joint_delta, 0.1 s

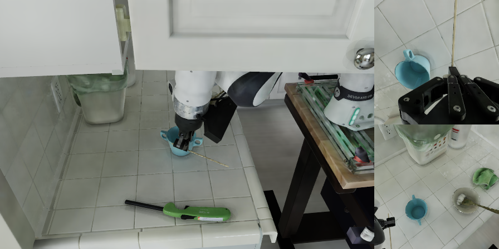R joints 31 32 -8 -97 -12 127 60, 630 228 120, 8 -22 -97, 49 86 -16, 2. Camera 695 904 740, -8 -78 -62, -99 11 0

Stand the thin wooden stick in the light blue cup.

R552448409455405467710498
